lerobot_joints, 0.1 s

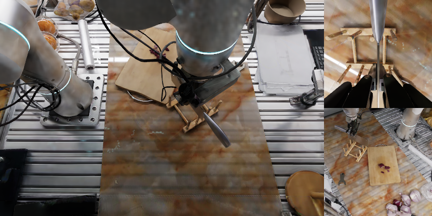R joints 1 -1 3 133 2 48 58, 449 -75 164, 5 2 -100, -83 -55 -5, 3. Camera 360 -315 723, -1 36 -93, 100 1 -1
{"j1.pos": 0.7, "j2.pos": -1.5, "j3.pos": 2.8, "j4.pos": 133.4, "j5.pos": 1.6, "j6.pos": 48.1, "j7.pos": 58.4, "grip.pos": 3}

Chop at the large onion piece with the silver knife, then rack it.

{"j1.pos": 0.0, "j2.pos": -3.6, "j3.pos": 2.6, "j4.pos": 136.7, "j5.pos": 4.4, "j6.pos": 54.6, "j7.pos": 55.4, "grip.pos": 0}
